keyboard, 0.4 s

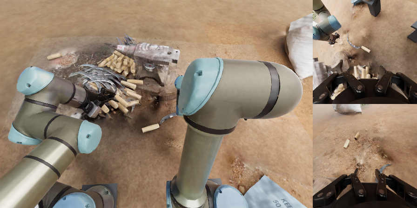R 284 770 489, 49 84 24, 21 15 -97, 60. L -199 554 293, 37 90 22, -60 41 -69, 88. Camera 957, 2 87 50, 100 -2 0

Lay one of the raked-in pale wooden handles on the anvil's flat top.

R> d77 f13 w81 k3 j6 L> d56 f95 w7 k10 q16 l16
